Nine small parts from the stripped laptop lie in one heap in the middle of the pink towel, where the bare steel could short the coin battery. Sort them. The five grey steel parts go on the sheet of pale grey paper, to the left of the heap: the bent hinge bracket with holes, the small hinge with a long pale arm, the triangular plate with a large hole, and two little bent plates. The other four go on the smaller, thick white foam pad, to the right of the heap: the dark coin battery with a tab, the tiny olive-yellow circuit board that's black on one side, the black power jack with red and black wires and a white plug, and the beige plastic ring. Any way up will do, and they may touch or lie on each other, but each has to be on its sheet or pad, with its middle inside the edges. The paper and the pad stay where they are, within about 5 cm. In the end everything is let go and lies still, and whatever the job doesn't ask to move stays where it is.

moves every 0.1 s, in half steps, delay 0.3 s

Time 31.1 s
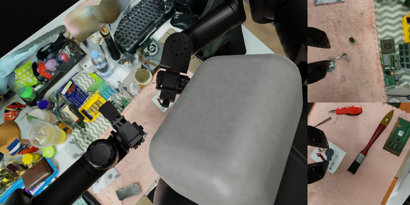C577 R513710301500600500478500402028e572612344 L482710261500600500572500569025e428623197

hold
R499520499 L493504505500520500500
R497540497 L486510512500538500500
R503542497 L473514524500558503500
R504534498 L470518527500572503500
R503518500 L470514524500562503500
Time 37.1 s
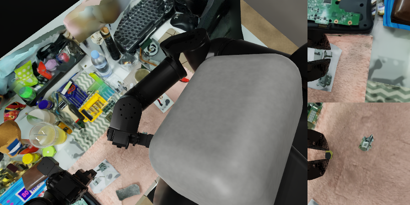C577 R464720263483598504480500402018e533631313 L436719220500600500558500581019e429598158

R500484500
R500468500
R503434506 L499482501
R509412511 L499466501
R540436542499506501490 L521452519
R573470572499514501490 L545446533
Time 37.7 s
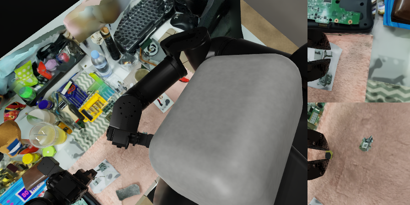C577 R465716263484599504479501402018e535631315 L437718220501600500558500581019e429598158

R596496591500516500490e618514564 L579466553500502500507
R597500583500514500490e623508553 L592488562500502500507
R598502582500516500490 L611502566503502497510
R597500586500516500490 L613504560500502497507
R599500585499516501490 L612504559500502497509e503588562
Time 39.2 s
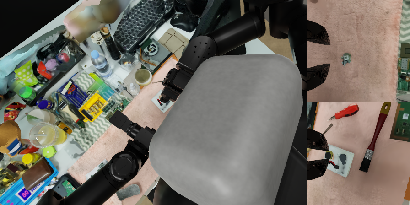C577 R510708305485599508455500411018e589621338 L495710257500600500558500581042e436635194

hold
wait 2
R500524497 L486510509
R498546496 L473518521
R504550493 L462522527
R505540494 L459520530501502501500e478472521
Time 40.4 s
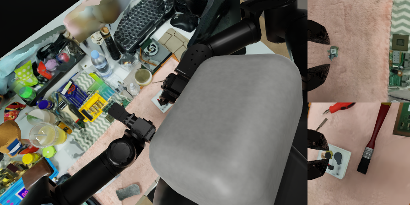C577 R509716304484598508455500411018e588625337 L490716264500600500559500581043e434631203

R504504498 L503508497e492488515
R503504497500500500514 L503504500500500500460e492488515
R503504497501500499507 L499500501500500500460
R504504498501498499505 L501500499500500500464
L500500500500500500463
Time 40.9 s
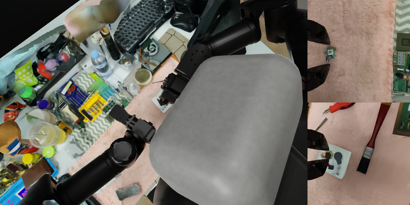C577 R509716304484598508455500411019e588625337 L490721264500600500559500581040e434632204

R497498503 L500500500500500500463
R497498503
hold
hold
hold
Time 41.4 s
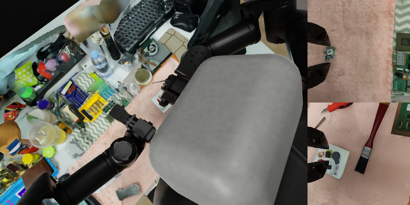C577 R510717304485598508455500410025e588625336 L490721264500600500559500581037e434631205

hold
R500486500 L500486500
R500472500 L500470500
R502446504499500501518 L490442493
R506430511499500501518 L481424485
R508436515500500503540 L454448452e461444442
R511452515501500501532 L429480424e460432404
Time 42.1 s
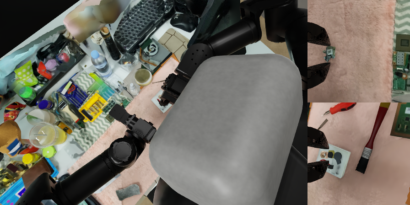C577 R511713304485599508456501410027e589624337 L490717263500600499560501580037e432629203

R508476510500500500523 L412502398
R500492503500500500509 L415502398
L415502400
L415502400
L412502401
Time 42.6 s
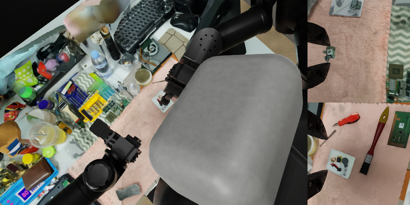C577 R513702307485598508456501410068e592618340 L476709247501600500560500580037e426616185

L413502399
L412506401
L414508402
L439530433
L462552465
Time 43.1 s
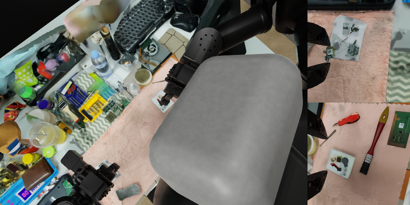C577 R513702306485598508456501410069e592618340 L456710223501600500560499580037e429599158

L492550485
L501536490
L503518497500500500514
L501506499500500500508
L501504499500500500506
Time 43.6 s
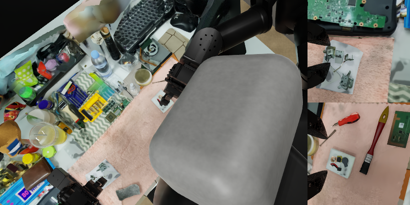C577 R513702306485599508455501410069e592618340 L446718212500600500559500581037e433594152

hold
hold
hold
hold
L501486499
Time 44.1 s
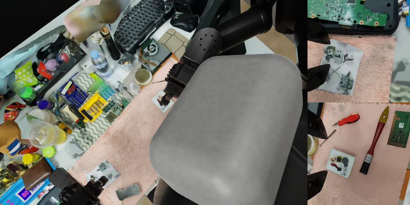C577 R513702306485599508455501410069e592618340 L446720211500600500559500581044e433594152

L500470500
L494436497500500500508
L487410499501500501508
L480420495503500503524
L477442493503500503521e519456477
L483470495501500501516e507470493
L491488498500500500507
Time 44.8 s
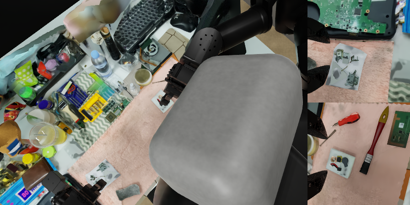C577 R513702306485599508455501410069e592618340 L446708209501600499559500580051e436589147

hold
hold
hold
hold
hold
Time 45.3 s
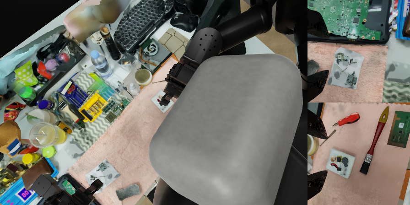C577 R513702306485599508455501410069e592618340 L443702209500600500559500581069e438584144

hold
hold
hold
hold
hold
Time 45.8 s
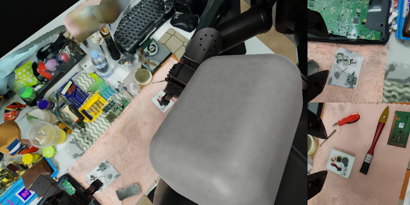C577 R513702306485599508455501410069e592618340 L443702209500600500559500581069e438584144

hold
hold
hold
hold
hold
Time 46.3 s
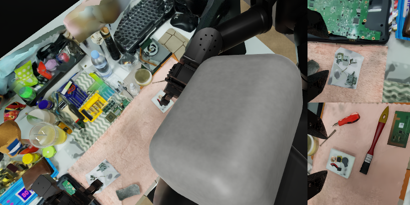C577 R513702306485599508455501410069e592618340 L443702209500600500559500581069e438584144

done
